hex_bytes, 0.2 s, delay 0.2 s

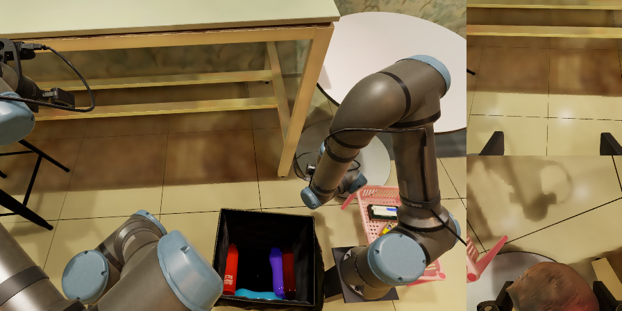R 371 1085 557, 14 98 12, -93 9 35, 76. L -462 513 472, -4 89 46, 100 0 8, 87. Camera 1548, -2 85 53, 100 2 0

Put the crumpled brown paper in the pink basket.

65A47BAAE8ED821CA191380080080080080080000A
